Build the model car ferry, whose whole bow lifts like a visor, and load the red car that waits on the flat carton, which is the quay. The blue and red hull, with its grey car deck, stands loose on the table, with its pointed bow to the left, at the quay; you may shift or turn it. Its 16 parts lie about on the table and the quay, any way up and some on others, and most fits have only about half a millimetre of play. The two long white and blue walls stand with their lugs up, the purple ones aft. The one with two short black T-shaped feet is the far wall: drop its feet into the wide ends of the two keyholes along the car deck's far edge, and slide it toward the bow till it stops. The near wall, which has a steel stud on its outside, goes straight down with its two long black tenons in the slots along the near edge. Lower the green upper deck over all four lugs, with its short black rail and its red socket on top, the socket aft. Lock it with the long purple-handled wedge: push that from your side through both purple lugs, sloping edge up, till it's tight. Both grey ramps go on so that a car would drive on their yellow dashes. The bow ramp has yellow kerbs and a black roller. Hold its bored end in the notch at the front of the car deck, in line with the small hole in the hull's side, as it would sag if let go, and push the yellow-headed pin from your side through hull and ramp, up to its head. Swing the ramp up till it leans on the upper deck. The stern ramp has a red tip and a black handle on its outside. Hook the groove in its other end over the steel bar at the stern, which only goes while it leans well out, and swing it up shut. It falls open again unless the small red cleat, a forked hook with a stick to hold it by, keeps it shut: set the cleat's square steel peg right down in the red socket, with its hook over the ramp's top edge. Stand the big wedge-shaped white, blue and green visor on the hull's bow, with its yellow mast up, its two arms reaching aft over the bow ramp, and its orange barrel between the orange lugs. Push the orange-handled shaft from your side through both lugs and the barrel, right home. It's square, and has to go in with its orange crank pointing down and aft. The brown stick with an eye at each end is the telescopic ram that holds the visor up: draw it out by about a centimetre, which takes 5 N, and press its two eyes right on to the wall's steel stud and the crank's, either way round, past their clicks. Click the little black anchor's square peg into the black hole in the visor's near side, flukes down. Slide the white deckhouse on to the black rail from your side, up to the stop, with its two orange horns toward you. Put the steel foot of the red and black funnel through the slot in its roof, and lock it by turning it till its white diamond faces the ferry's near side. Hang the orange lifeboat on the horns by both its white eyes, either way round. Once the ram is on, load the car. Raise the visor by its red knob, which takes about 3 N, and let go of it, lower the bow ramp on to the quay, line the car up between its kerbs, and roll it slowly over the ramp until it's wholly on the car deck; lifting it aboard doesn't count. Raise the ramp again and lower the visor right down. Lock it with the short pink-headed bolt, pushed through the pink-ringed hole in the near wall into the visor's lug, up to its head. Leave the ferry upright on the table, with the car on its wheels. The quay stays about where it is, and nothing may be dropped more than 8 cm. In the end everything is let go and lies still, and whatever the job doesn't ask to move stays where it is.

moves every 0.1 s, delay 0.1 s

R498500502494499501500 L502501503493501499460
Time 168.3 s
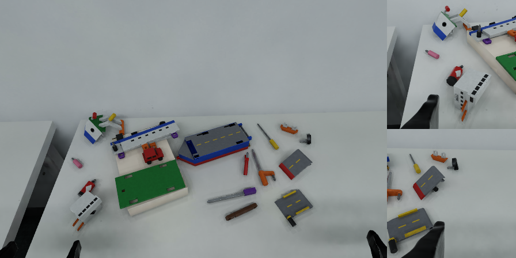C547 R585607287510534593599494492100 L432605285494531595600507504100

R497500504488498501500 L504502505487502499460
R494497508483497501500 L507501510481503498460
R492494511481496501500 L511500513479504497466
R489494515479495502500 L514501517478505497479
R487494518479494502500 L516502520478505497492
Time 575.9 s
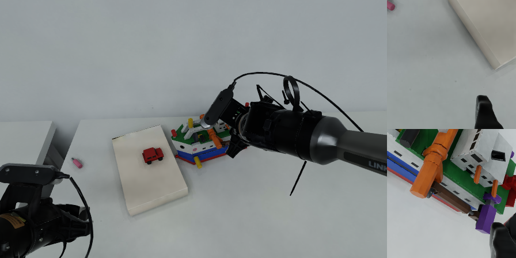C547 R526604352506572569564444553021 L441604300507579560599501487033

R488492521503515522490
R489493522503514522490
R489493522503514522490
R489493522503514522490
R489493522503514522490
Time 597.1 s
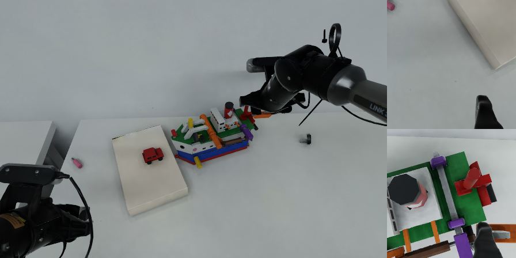C547 R538606363497588548600499508041 L441604300507579560599501487033

R464495479501483500490
R463499478501482500490
R467500480500484500490
R477510486500489500490
R487517492500494501490
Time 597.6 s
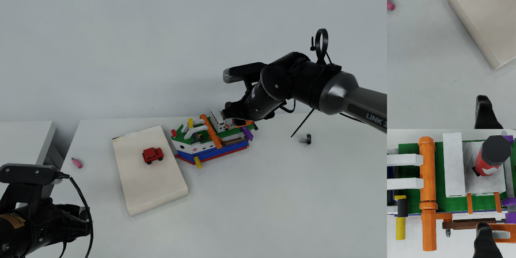C547 R526606357488588546596499528041 L441604300507579560599501487033

R493521495501497500490
R494519497
R494518497
R496514498500498500490
R498511501
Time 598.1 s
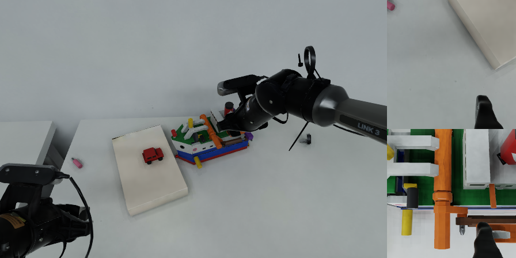C547 R523613355485588546595499532041 L441604300507579560599501487033

R499508503
R499507505
R499506507
R500505509
R500503507
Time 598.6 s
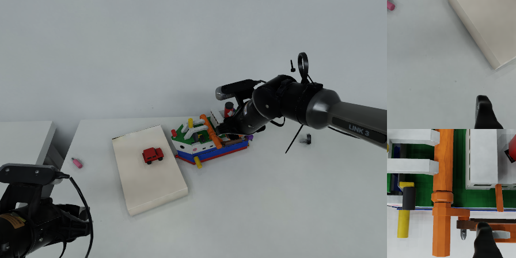C547 R523616357485588545594499533041 L441604300507579560599501487033

R500501505
R499499503
R499499502
R499499501
hold
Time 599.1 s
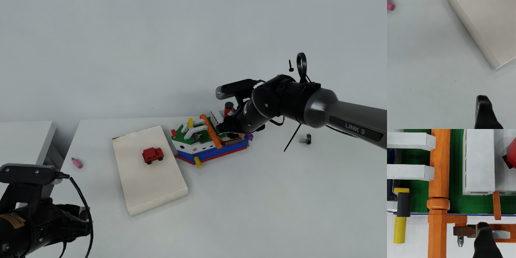C547 R523617358485588545594499533041 L441604300507579560599501487033

hold
R499500502
R499500504
R499500504
R500500503
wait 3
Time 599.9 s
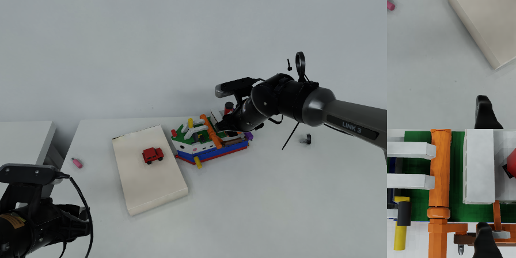C547 R523617360484587546594499534041 L441604300507579560599501487033

hold
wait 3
R500501499
hold
hold
hold
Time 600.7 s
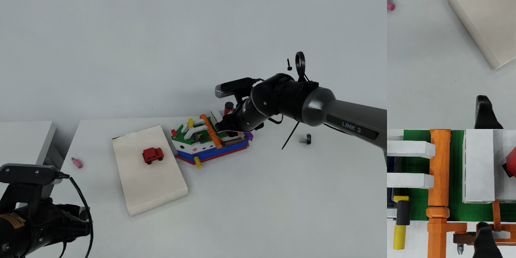C547 R523617360485588545594499533041 L441604300507579560599501487033

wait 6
R501500501501501500490
R500500502
R499501504
R498501505
R499500506
R499500505
R499500505
R499500504
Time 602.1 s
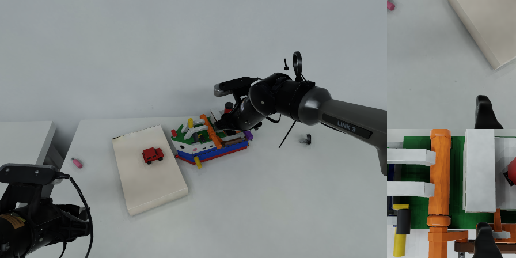C547 R522617361485588546594499533041 L441604300507579560599501487033

R500501504
R500500503
R500500502
hold
hold
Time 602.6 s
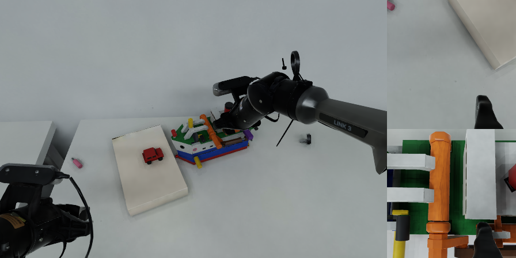C547 R522618362485588546595499533041 L441604300507579560599501487033

R500500500
R499500500
R499501499
R500502500500500500490
R500502500
R500502500
hold
hold
hold
R500501500500499500514
R500501500500499500508
R500501500500500500506
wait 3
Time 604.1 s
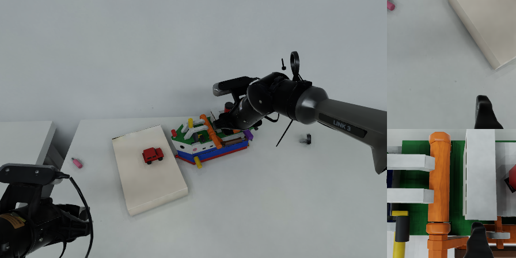C547 R522618362485588546595499533048 L441604300507579560599501487033

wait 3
R501490494
R502480489
R494472484501500505500
R485467480502500509500
R471473480502500514500
R460479481503500518500
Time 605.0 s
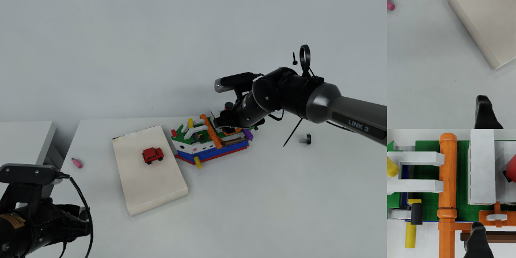C547 R519611357480586547594504533048 L441604300507579560599501487033

R463485487502501516500
R461491493502501516500
R459495498502501516500
R458498500502501516500
R459505501500501514500
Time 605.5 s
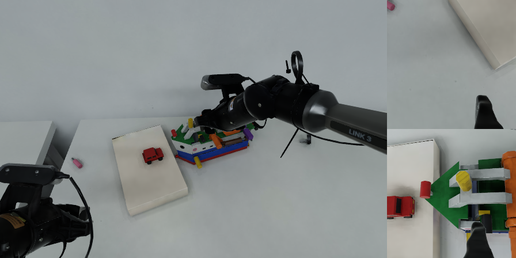C547 R504608355463578550592523533048 L441604300507579560599501487033

R463507503500501512500
R468505505500501510500
R473501506501501509500
R478498505501501507500
R481497504501501506500
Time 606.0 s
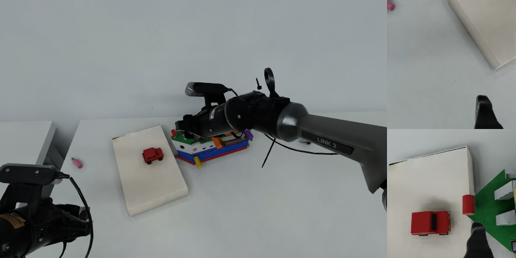C547 R493613356455574549589533531048 L441604300507579560599501487033

R483497503501501506500
R485496503501501505500
R486496503501501505500
R486496502501500505500
R486497502500500504500
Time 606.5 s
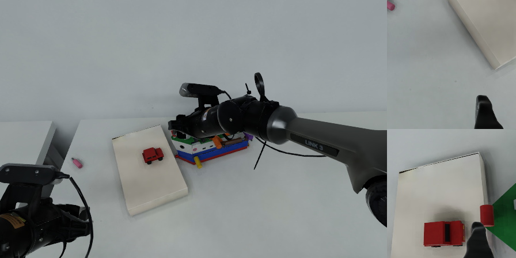C547 R488614357452571551588538530048 L441604300507579560599501487033

R488499502500500503500
R491500500
R492500499
R492500499
R492500499
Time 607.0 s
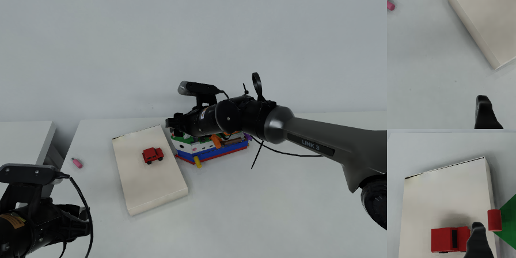C547 R487613358451571551587540529048 L441604300507579560599501487033

R492500499
R494500499
R498500499
R501495501
R502495502
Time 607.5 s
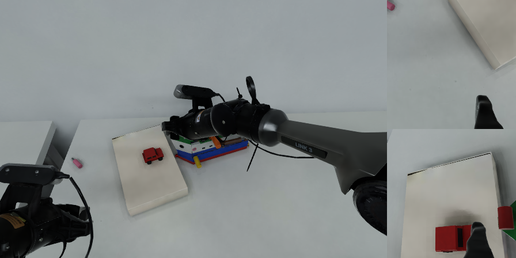C547 R485615357450571550587540530048 L441604300507579560599501487033

R502495502
R502495502
R501496501
R501496501
R501497500
R501498500
hold
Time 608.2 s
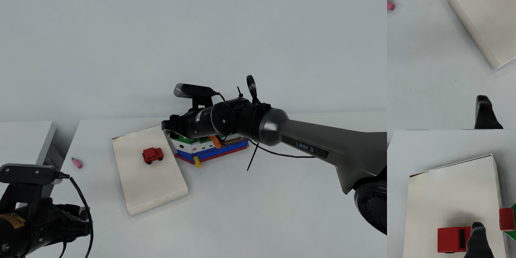C547 R485614357450570550586540530048 L441604300507579560599501487033

hold
hold
hold
R499505505500500500472
R497508508500501500472
R496508510501501500485
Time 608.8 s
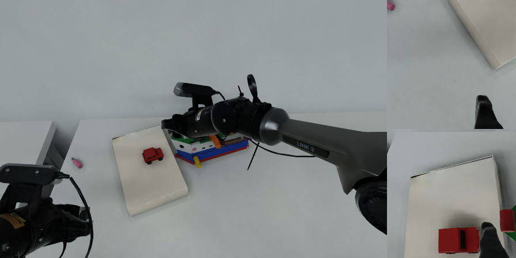C547 R484613358449570551586540531022 L441604300507579560599501487033

R495511508
R495512506
R495511505
R494511505
R494511505
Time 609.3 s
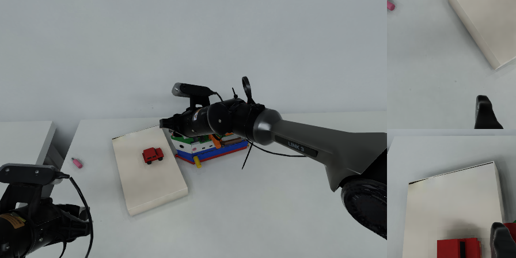C547 R483616360449569552586541530021 L441604300507579560599501487033

R495511505
R496509503
R498507501
R498506500
R498506500
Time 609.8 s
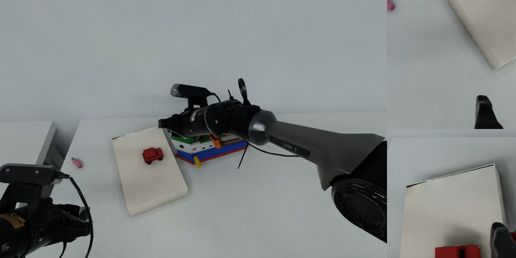C547 R482617362450569552586541530021 L441604300507579560599501487033

R498506500
R499506500
R499505499
R499504499
R500503500
hold
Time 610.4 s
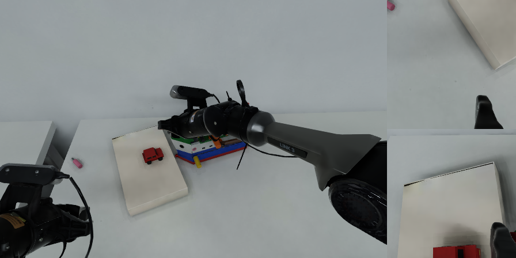C547 R482619362450570552587540529021 L441604300507579560599501487033

hold
hold
hold
R500499500500499501480
R499499500500499501480
R500500500500499500490
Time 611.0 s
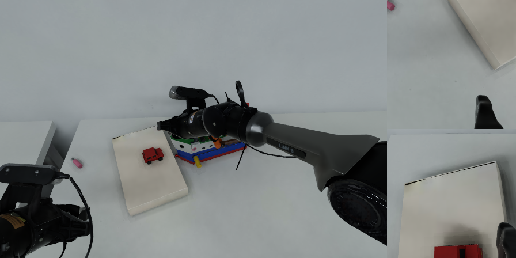C547 R481619362450569551586540530011 L441604300507579560599501487033

R501500500500500500490
R501500500500500500490
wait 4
R502493500499500502490
R503487500498500504490
R505482500498500505490
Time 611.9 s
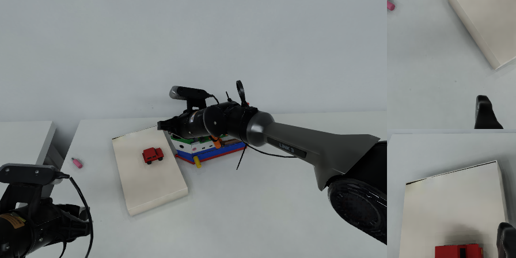C547 R481619361448569550586542530011 L441604300507579560599501487033

R506478501498500507490
R507476502497500507490
R508476502497501508490
R510474504498501508490
R512473504498501507490
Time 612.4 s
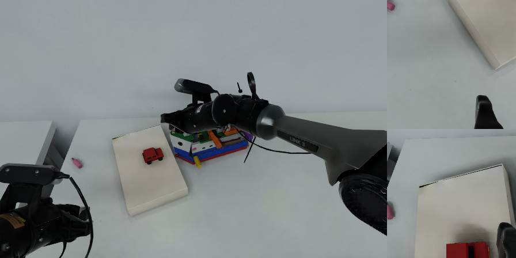C547 R482613361442567547582550529011 L441604300507579560599501487033

R513474505498501507490
R515475505498501507490
R516476506498501508490
R517477506498501508490
R519479507498501508490
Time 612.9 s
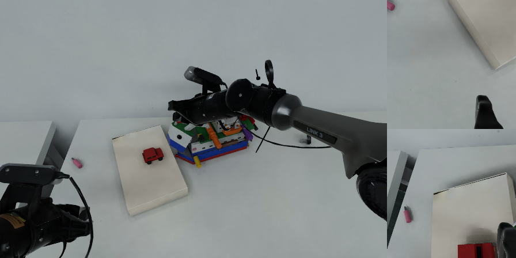C547 R486606362436562545577558528011 L441604300507579560599501487033

R520480507498501507490
R521481508498501507490
R522483508498501507490
R523485508498501506490
R523486509498501506490
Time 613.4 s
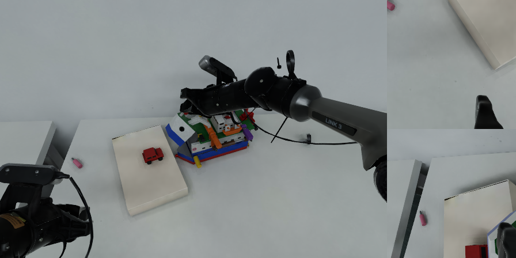C547 R490601364431558543571565526011 L441604300507579560599501487033

R524488509498501506490
R523490508498501506490
R519492507499501504490
R517494506499501504490
R516496506499501503490
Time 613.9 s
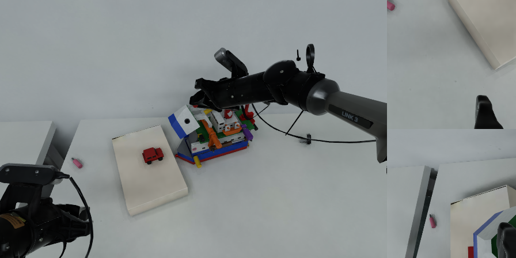C547 R496598366427553542566572524011 L441604300507579560599501487033

R517496506499501503490
R515497505
R515497505499501502490
R515498505
R514499505499501502490
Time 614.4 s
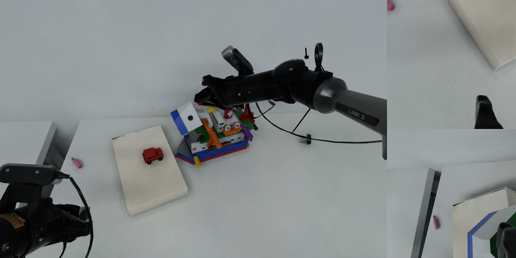C547 R499597367425551541563574523011 L441604300507579560599501487033

R511499504
R509499503
R508500503
R507500503
R507500503
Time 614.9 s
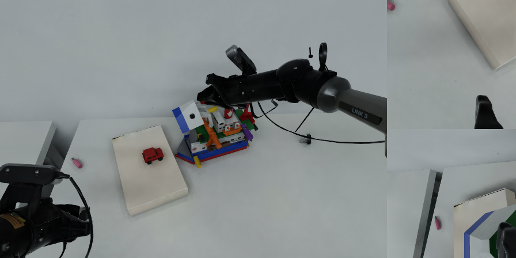C547 R500596368424550541562575523011 L441604300507579560599501487033

R506500502
R505500502
R503500501
hold
hold
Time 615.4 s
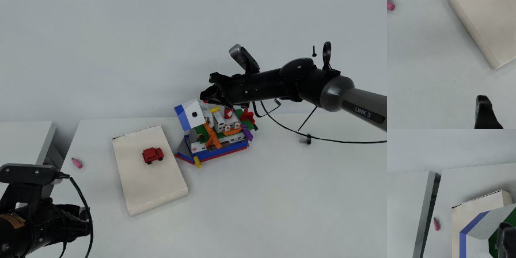C547 R502596368424550542562575522011 L441604300507579560599501487033

hold
R500500500500500500514
R500500500500500500510
R500500500500500500507
R496500498
R493500496
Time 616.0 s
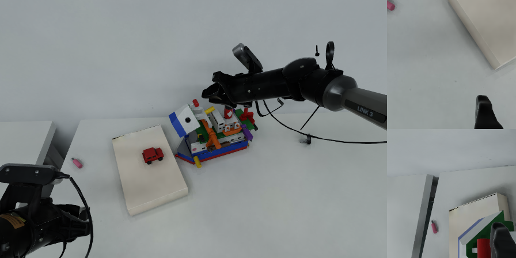C547 R504596370425550543563575521021 L441604300507579560599501487033

R494500496
R495500497
R495500497
R506493493
R517487488
R521476484501500499500
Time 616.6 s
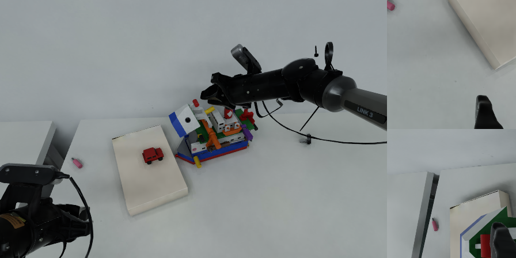C547 R504596367425551542563575522021 L441604300507579560599501487033

R521468482502500498500
R512482482505500491500
R504500483507501485500
R498515486509502481500
R496521488510503479500
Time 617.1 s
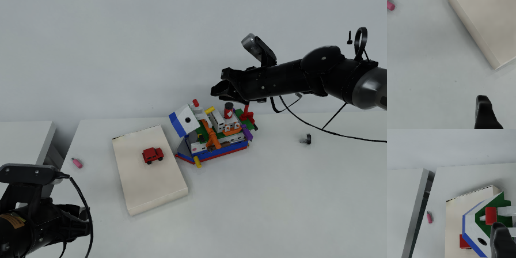C547 R508590360432557546572563528021 L441604300507579560599501487033

R496520491511503480500
R498517492511503480500
R499514494510503482500
R499512495510503484500
R500510497509503487500
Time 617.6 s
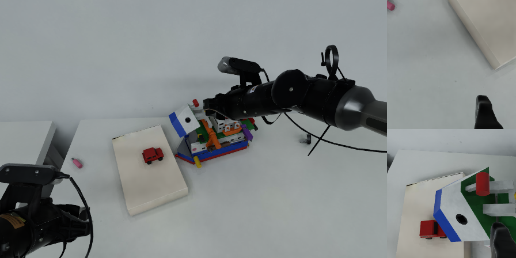C547 R506598355450567555587536534021 L441604300507579560599501487033

R499508497508503489500
R499507498507503490500
R499506497507503490500
R499506497507502491500
R498507497507502491500
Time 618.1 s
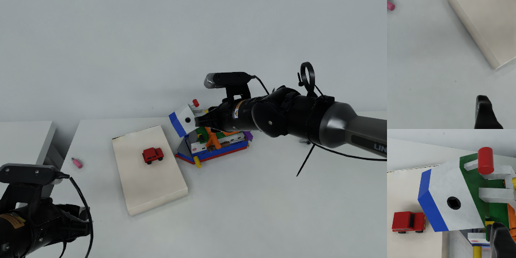C547 R506602353463569563592518535021 L441604300507579560599501487033

R498508497507502490500
R497508497507502490500
R498513495507503487500
R499518494508503485500
R499523494508504483500
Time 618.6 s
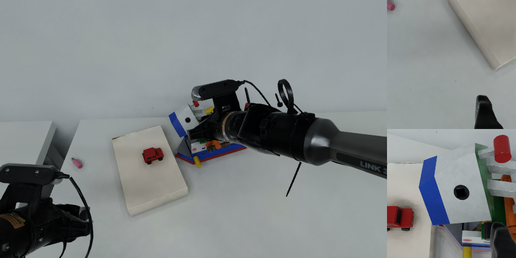C547 R504604351474566571593499536021 L441604300507579560599501487033

R499524496508504483500
R500520498507504486500
R501517502505503491500
R503514505503503495500
R503513506501503498500
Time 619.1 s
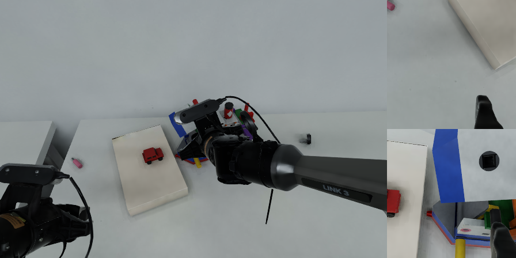C547 R502611349484563576592481534021 L441604300507579560599501487033

R503513506500503498500
R502512506
R502510507
R501508508
R502505507
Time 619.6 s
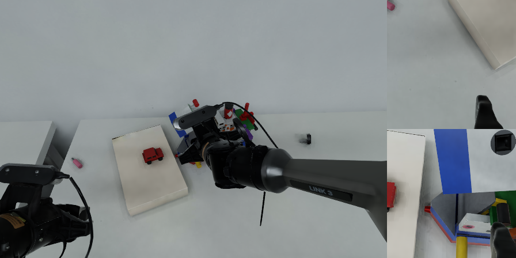C547 R502616350486564576592480534021 L441604300507579560599501487033

R502502506
R503501505
R503500505
R503500505
R503500505
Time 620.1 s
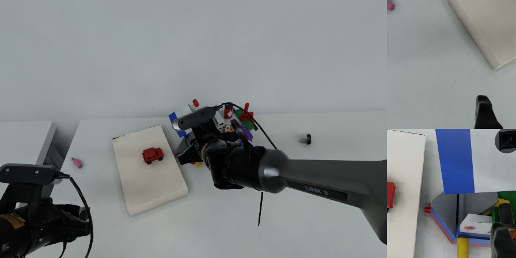C547 R501616350486563576592480534021 L441604300507579560599501487033

R502500504
R502500503
R503500502
R502500501
hold
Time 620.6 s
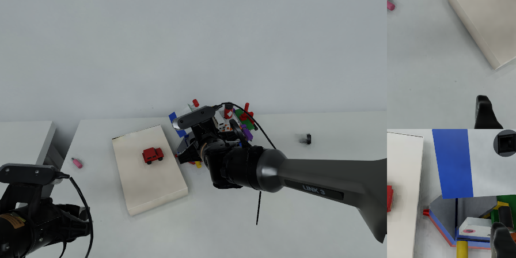C547 R502616351487563577592479533021 L441604300507579560599501487033

hold
hold
R500504505
R500507509500501500500
R499507510
R498507508
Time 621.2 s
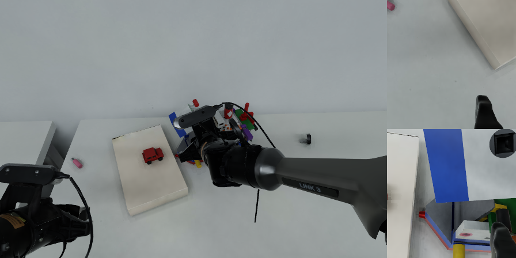C547 R502618353488563577593479531021 L441604300507579560599501487033

R497505507
R496504506
R496504506
R495505506
R495505506
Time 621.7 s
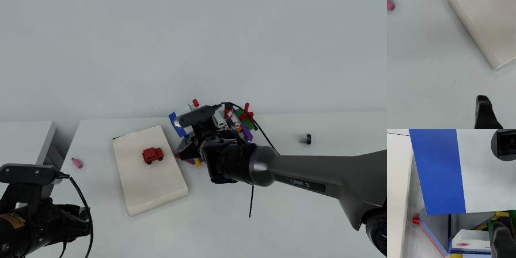C547 R502620356489563577593478530021 L441604300507579560599501487033

R495503504
R496501502
R497501500
R497501500
R497501500
R497501500
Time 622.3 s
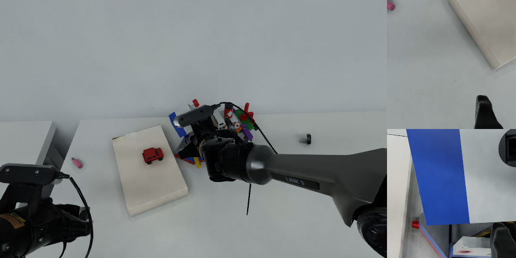C547 R502621357489563577593479531021 L441604300507579560599501487033

R497500500
R498500500
hold
hold
hold
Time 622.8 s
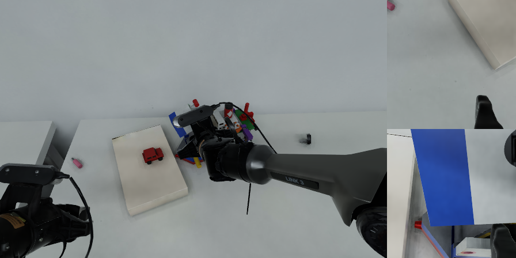C547 R501621357488563577593479531021 L441604300507579560599501487033

hold
R500500500501500500480
R500500500501500500480
R501500500500501500491
R501500500500501499492
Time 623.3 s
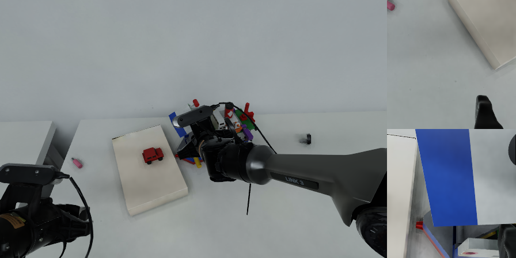C547 R501621357487563577593479532010 L441604300507579560599501487033

R501500500500501499492
R501500500
hold
hold
hold
hold
